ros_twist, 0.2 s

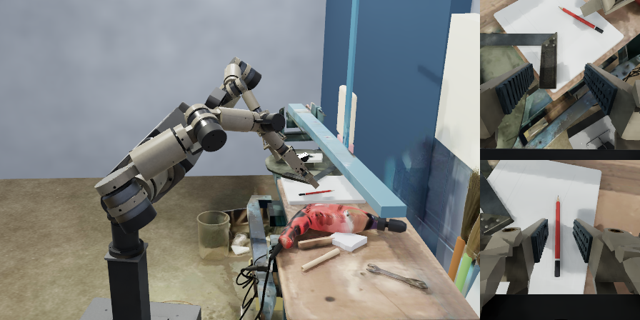R 721 -3 63, 60 27 -75, 41 -91 0, 29. L 605 138 109, 54 -29 -79, -48 -88 0, 57. Base. Camera 691 -1762 782, -12 93 -34, 99 13 0

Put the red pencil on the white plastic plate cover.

right_twist: {linear: {x: -0.069, y: -0.081, z: 0.125}, angular: {x: 0.00, y: 0.01, z: 0.00}}
right_gripper: {position: 0.046}
left_twist: {linear: {x: 0.000, y: 0.000, z: 0.000}, angular: {x: 0.00, y: 0.00, z: 0.00}}
left_gripper: {position: 0.058}
cmd_vel: {linear: {x: 0.000, y: 0.000}, angular: {z: 0.01}}
